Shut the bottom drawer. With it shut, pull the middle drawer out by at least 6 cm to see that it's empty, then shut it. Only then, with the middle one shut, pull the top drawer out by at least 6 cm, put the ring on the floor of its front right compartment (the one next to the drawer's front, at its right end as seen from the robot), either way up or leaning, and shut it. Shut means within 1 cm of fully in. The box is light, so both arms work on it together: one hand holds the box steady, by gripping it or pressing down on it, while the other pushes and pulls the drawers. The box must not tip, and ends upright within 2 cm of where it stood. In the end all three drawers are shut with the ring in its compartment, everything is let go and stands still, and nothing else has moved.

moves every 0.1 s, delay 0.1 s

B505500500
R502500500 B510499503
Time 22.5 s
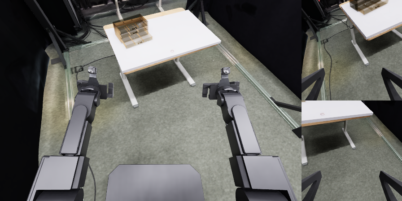C560 R577628346512555583599485496099e580604229 L438627347492553584599515500099e430604229

R502500500 B515499504
R502500500 B519498504
R502500500 B520498504
R502500500 B520497505
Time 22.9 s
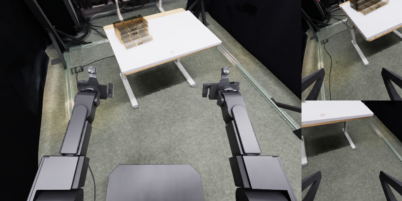C560 R578629350511555583599485497099e582605233 L438628349491553584599515501099e433605231

R502500500 B520497505
B520497505
B520497505
B520497505
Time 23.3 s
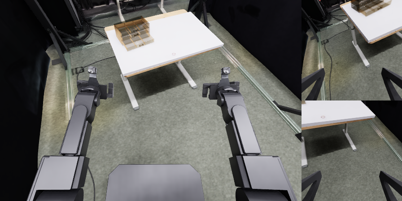C560 R579631354511555583599485496099e583606237 L440629353491553584599515501099e433606236

B520498505
B520498505
B520498505
B521497505
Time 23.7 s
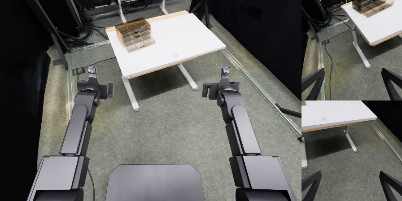C560 R578630350512555583599485495099e580605233 L438628351492553584599515499099e430605234

B521497505
B521497505
B520497505
B520497505
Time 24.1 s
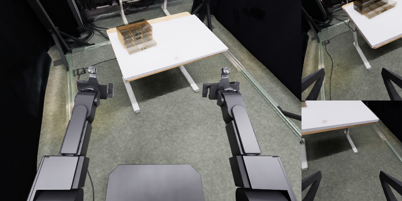C559 R577628351512555583599485496099e580604234 L438627352492553584599515500099e431604235

B520497505
B520497505
B520497505
B520497505
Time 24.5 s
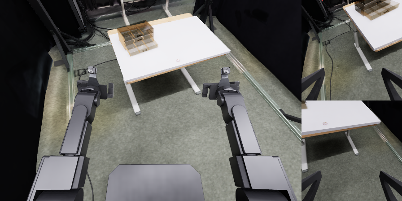C559 R576630351512555583599485496099e580605234 L437628351491553584599515501099e430605233

B520497505
B520497505
B520497505
B521498505
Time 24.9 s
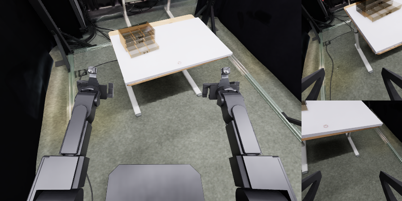C560 R578633350511555583599485496099e581608232 L438631349491553584599515501099e432608232

B521498505
B521498505
B520497505
B520497505
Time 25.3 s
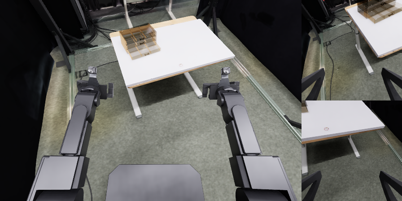C560 R577630348512555583599485496099e580606231 L438629349492553584599515500099e430606231

B520497505
B520497505
B520497505
B520497505
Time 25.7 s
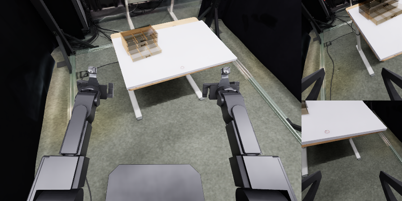C561 R577628349511555583599485497099e582603232 L438626347490553584599515502099e433603230

B520497505
B520497506
B520498506
B520498505
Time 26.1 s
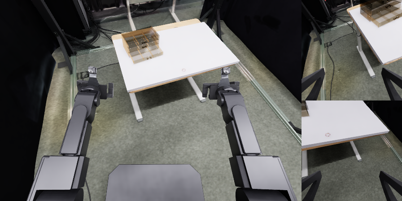C560 R580631350512555583599485496099e583607233 L441630351492553584599515500099e433607233

B520498505
B520497505
B520497505
B521497505
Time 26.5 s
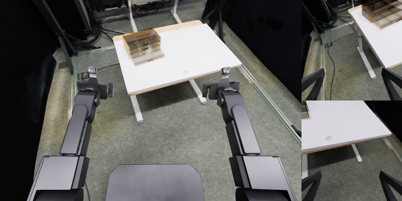C560 R577633351512555583599485495099e579609234 L437632353492553584599515500099e430609235

B521497505
B521498505
B520498505
B520498505
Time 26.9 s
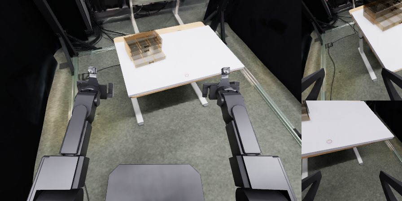C560 R577632349511555583599485497099e582607232 L438630347490553584599515502099e433607229

B520498505
B520498505
B520498505
B520498505
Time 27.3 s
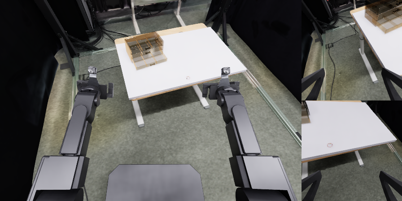C560 R579630351512555583599485496099e582605233 L439628351492553584599515500099e432605234

B520498505
B520498505
B521498505
B521498505
